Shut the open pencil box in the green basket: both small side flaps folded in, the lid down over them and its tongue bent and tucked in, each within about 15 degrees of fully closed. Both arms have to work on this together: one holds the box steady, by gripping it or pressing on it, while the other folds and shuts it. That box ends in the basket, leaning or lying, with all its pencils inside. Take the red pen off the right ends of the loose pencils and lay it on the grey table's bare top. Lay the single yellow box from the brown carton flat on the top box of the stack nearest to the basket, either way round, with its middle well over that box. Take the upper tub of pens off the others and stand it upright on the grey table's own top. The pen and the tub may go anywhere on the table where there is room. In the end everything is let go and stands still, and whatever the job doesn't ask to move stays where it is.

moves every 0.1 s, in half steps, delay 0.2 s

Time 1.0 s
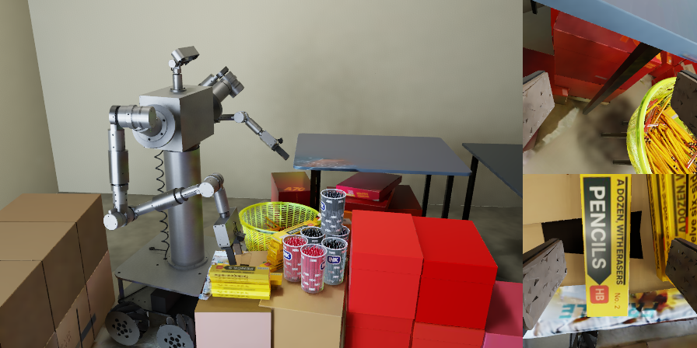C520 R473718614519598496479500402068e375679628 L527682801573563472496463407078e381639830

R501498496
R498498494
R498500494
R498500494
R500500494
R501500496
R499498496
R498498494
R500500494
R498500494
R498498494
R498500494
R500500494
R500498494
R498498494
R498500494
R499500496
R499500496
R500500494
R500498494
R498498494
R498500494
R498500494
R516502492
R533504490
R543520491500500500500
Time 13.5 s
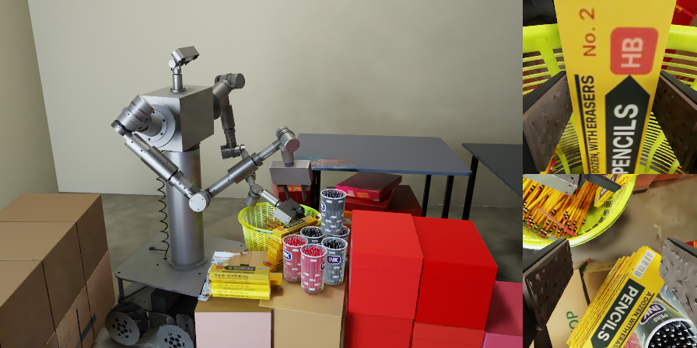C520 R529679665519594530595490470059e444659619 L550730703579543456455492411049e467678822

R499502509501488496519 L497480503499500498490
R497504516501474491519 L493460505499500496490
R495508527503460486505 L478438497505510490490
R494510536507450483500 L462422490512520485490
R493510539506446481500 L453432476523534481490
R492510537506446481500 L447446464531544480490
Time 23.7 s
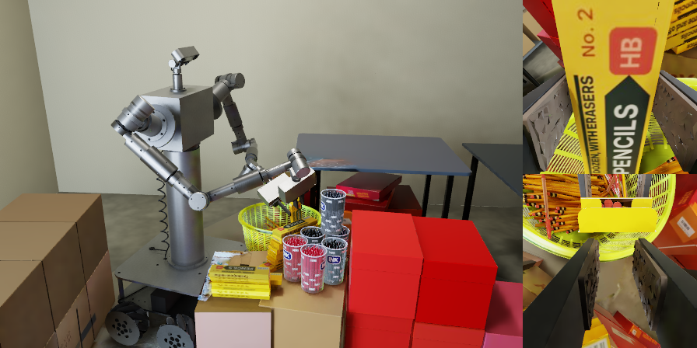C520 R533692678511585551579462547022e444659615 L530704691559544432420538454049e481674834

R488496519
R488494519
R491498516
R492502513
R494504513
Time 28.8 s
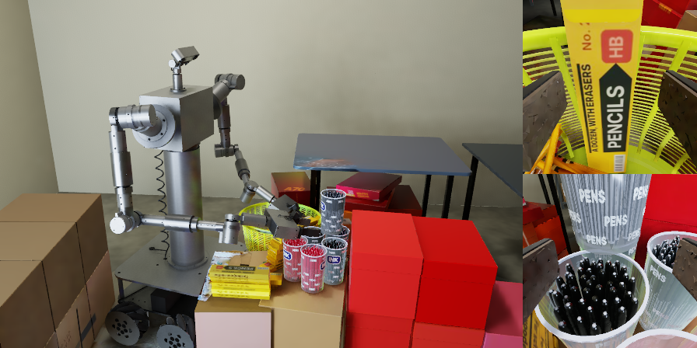C520 R543689623593526526527500404078e382679617 L542727705577544454452492413060e458679825

L427538463506536521492
L428538460505536519500
L429540462507536519500
L428540460507536521500
L446528468505528515500
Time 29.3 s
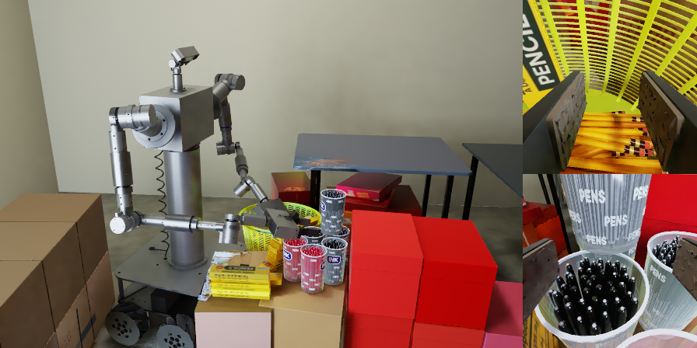C520 R543689623593526526527500404078e382679617 L521737697551559437429487431034e461677832

L464516477503520509500e545492494
L481510490502510506500
L495502498
hold
hold
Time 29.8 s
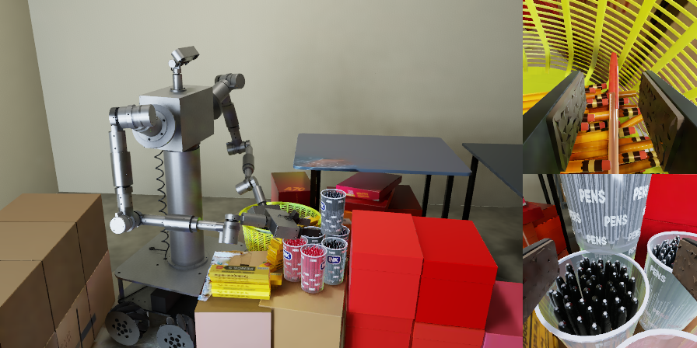C520 R543689623593526526527500404078e382679617 L510742691531566432419481445034e474676832

L504508492500500500485
L505514485500500500485
L507518478
L509520473
L509518478
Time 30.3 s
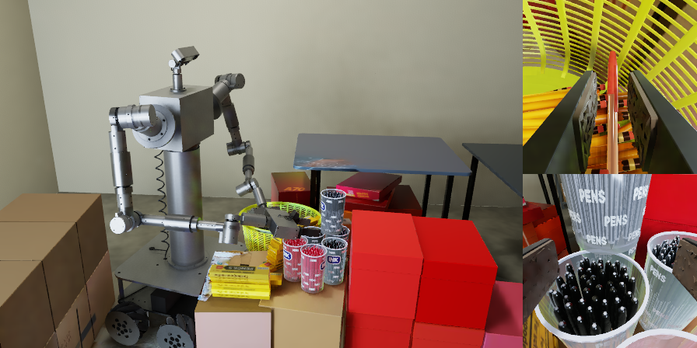C520 R543689623593526526527500404078e382679617 L511744689531566432419481445019e474676830

L507512483
L504508488
L504506492
L501502497500498500481
L500500500500498500481
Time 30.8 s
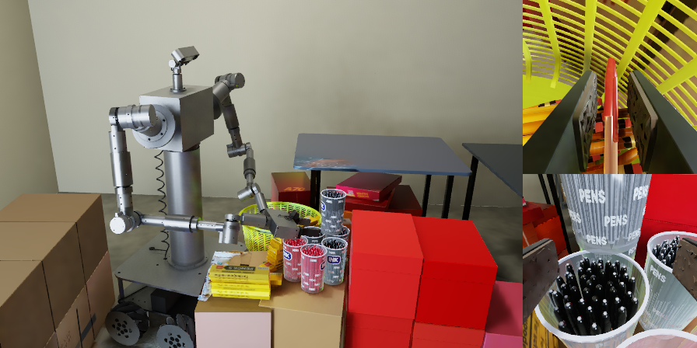C520 R543689623593526526527500404078e382679617 L512748684531566432419481445019e475676824

L499500498500500500494
L500500500500500500494
L500500500500500500494
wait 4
R511504507 L500486500
R521506511 L497470499
R533506520 L500442506
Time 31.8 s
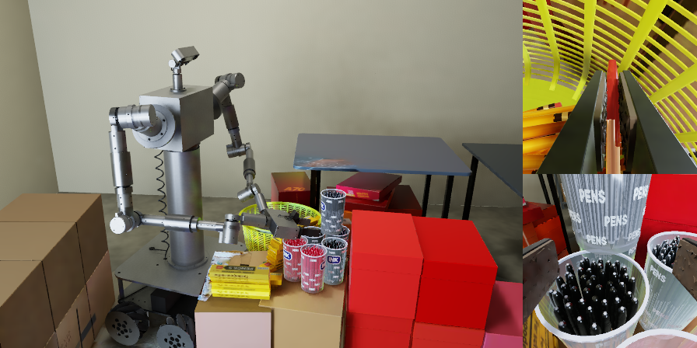C520 R543689623593526527527500404078e383679617 L513748684532566432419481444006e475676824

R542506523 L505418515502496499494
R544504520 L510396526504492499494
R543500514 L513386536504490499494
R531498510 L519388542504490499494e499498520
R522498507 L525390544506490498494e498500511
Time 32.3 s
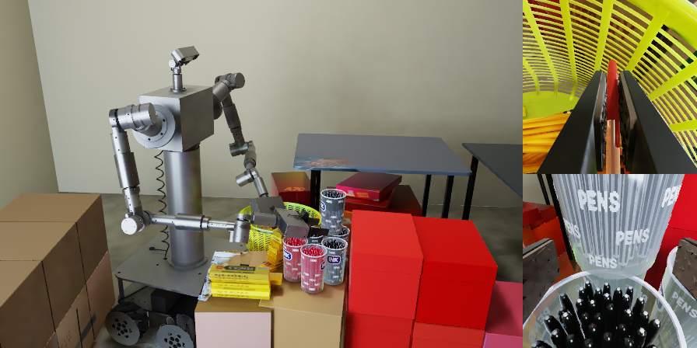C520 R552691628593526527528500404078e391679618 L514727688535567434421483441006e478675828

R515498505 L537394548506490500494
R511498502 L546398549504490499494
R504500501500500500460 L558404554504490499494
R501500502500500500460 L563408556504492499494
R500500500500500500460 L572412557503492497494e530490500
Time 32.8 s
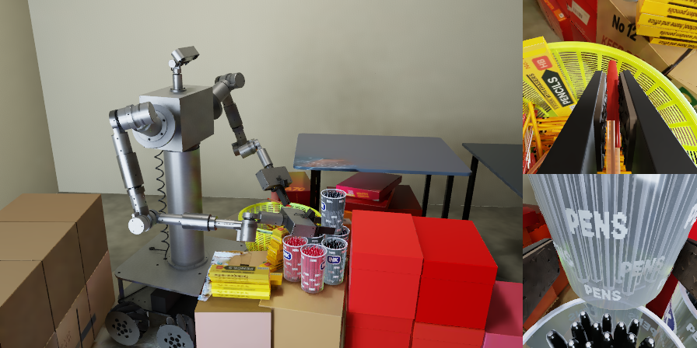C520 R557691629593526527527500404077e396679619 L523698701541570441427486433006e482674832

R500500500500500500460 L574420558506490498494e530490495
R500500500500500500460 L575422560504490499494
L578420557504492499494
L581426560506490498494
L583430564503490497494
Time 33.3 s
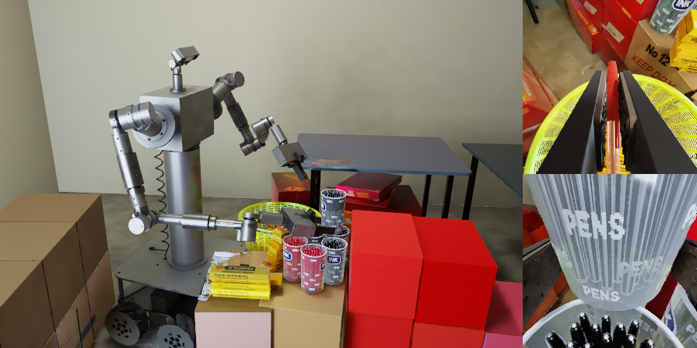C520 R557691629593526527527500404075e396679619 L543676717547572448433491426006e492670833

L586444569504492499494
L590456572506492498494e531478516
L588470572504492499494e519484523
L587484575502492499494
L587496577504492499494
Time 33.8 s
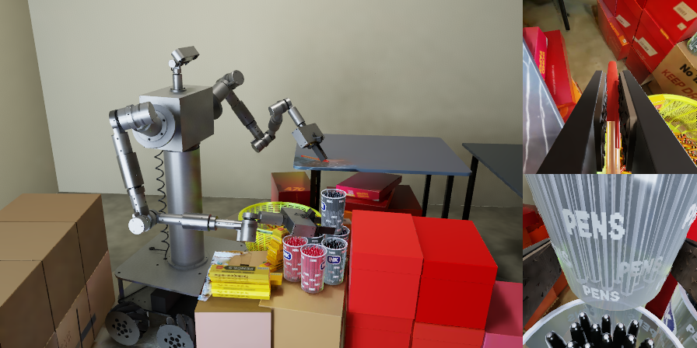C520 R557691629593526527527500404075e396679619 L566661735552573455439495421006e504663836

L588508579504490499494
L585512578504492499494
L585516578504492499494
L565528557502494499494
L542538540502496499494
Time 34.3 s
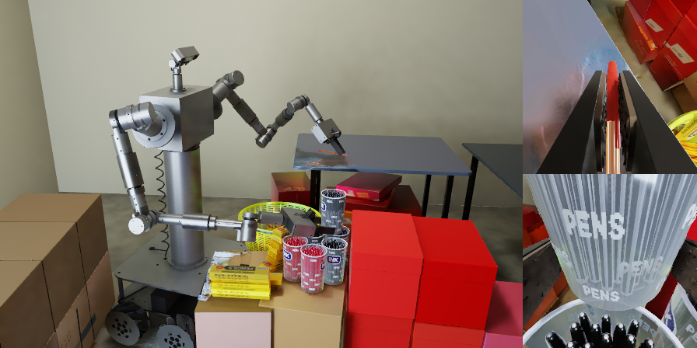C520 R557691629593526527527500404075e396679619 L589662756556573462445498417006e506659846

L520534520
L505526507
L501514504
hold
hold
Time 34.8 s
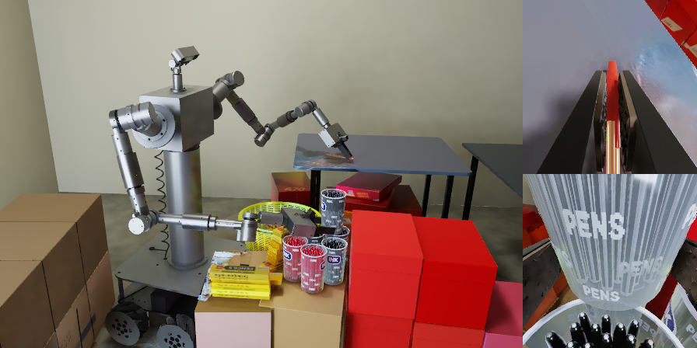C520 R557691629593526527527500404075e396679619 L598669763557573464447499415006e503659850

hold
L500502500
L500506500
L500508500
L499508498
L500506500
L500506500
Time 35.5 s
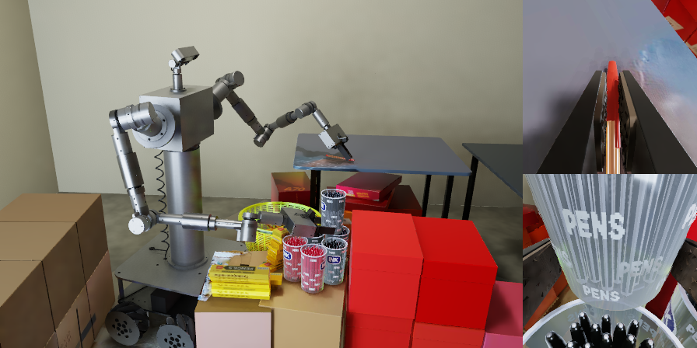C520 R557691629593526527527500404075e396679619 L598670763557573464447499415006e502660850

L500508500
L500508500
L500508500
L500504500
L500504500
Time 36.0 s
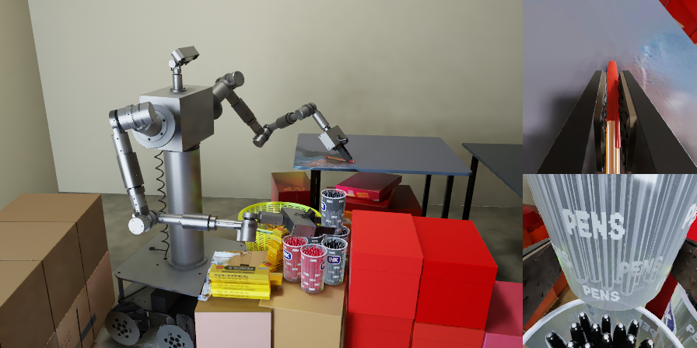C520 R557691629593526527527500404075e396679619 L598672763557573464447499415006e501660851

L499506498
L500500500
L500500500
hold
L498498501
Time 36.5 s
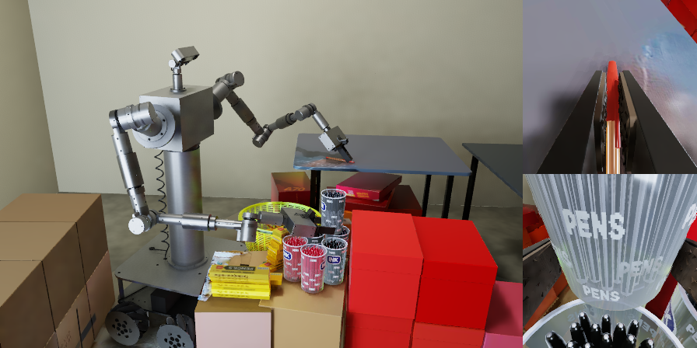C520 R557691629593526527527500404075e396679619 L598672763558573464447500415006e501660851

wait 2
R500492500 L498500501500500500524
R500484500 L498500501500500500524
R500468506 L500484500500500500513
R500454513500498500490 L500466500
R500450547500490500490 L504444516500498500500
R497450580500484500490 L509428531500494500500
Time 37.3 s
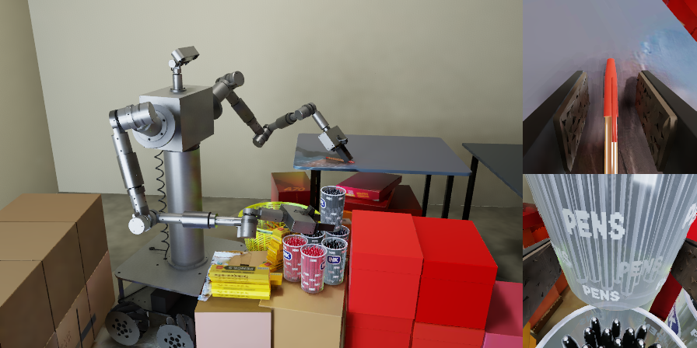C520 R557687631592527528529500404075e397679619 L597671763557574464447500415030e502660851

R496458599499480498490 L517438558500490500500
R494470608500478500490 L520452580500488500500
R493474611500478500490 L522464590500486500500
R495472610499478498490 L523470592500486500500
R493474611500478500490 L523470592500486500500
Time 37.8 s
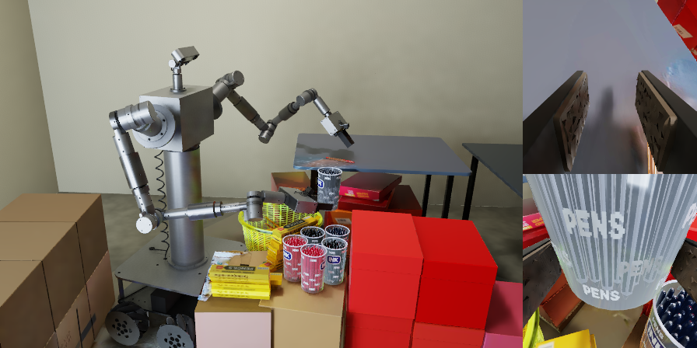C520 R556677654586527542544500410075e402678622 L601656777560574468454499411030e506654855

R493474609502480499490 L523468592499486498500
R491474610502480499490 L518476572500488500500
R491474610500480500490 L513484553500492500500
R491476612500480500490 L505490526
R491476612500480500490 L501498508
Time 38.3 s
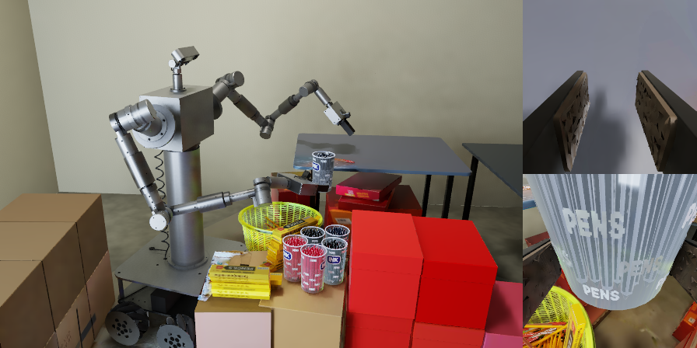C520 R554670683577527558561500420075e409677627 L606648799563573476465499406030e505651863

R493478611500482500490
R496480612502484499490
R496482612502486499490
R498484613500488500490
R500486613500490500490
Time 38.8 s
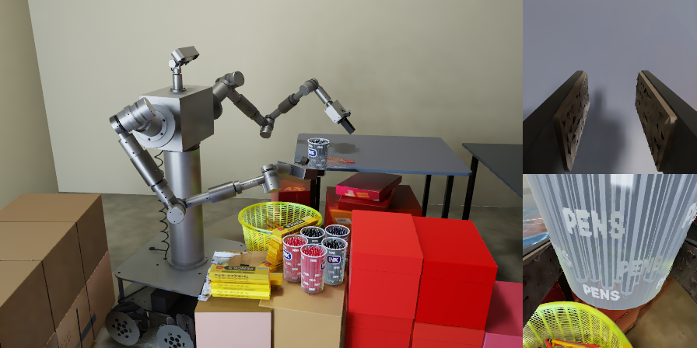C520 R552665713566527570573500432075e419674635 L607648802564573476466499406030e504650864

R501486614502492499490
R502490612502492499490
R503490614499492498490e542472534
R502494612499494498490e545470531
R502496612500494500490
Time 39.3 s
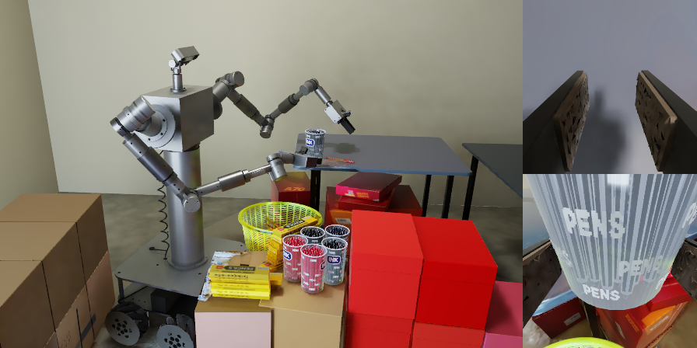C520 R552663743559527576579500438075e428669648 L607648802564573476466499406030e504650864

R502508576
R499516539
R499518515e511496490
R501512504e513498483
R499504503
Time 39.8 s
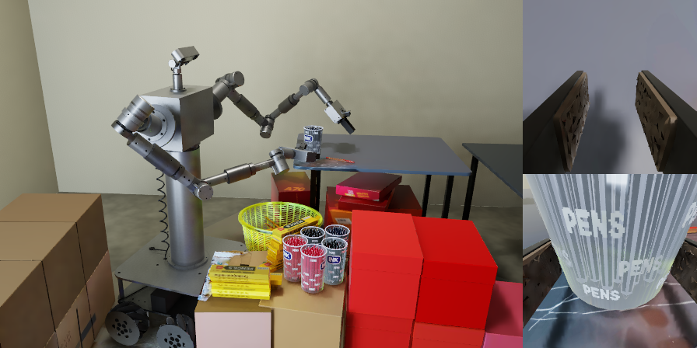C520 R553666763557527578581501441075e435663655 L607648802564573476466499406030e504650864

hold
hold
hold
R502502499
R502506499
R500506500
